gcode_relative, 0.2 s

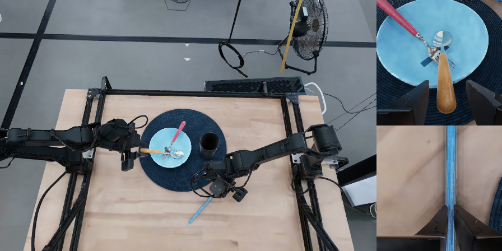R -73 -108 13, -20 19 -96, 67 75 0, 5. L 49 190 99, 5 -72 -69, -100 -7 0, 37. Camera -286 26 1034, 43 0 -90, 2 -100 1

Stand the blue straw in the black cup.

T1 G91 G1 X-0.1 Y1.0 Z1.0 A0.3 B0.0 C0.2 S0.0
T2 G91 G1 X-0.4 Y-0.2 Z0.5 A-0.1 B0.1 C0.1 S38.4
